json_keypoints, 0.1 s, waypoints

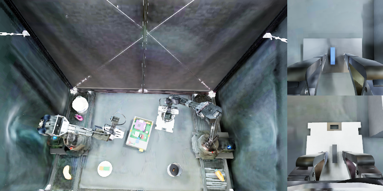R 182 -182 26, -47 10 -88, 21 98 0, 31. L 82 187 54, 43 -12 -89, -25 -97 1, 32. Camera -227 6 1251, 45 -1 -89, 2 -100 2
{"right": {"points": [238.9, -194.2, 131.5, 176.9, -207.3, 26.4, 187.6, -157.3, 26.3]}, "left": {"points": [29.6, 202.0, 161.2, 75.2, 162.1, 54.4, 88.0, 212.2, 53.6]}}

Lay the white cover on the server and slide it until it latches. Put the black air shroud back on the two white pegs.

{"right": {"points": [238.6, -194.1, 131.7, 176.8, -207.6, 26.5, 187.7, -157.0, 26.3]}, "left": {"points": [28.6, 203.9, 156.6, 74.4, 165.6, 49.3, 87.1, 216.1, 49.3]}}
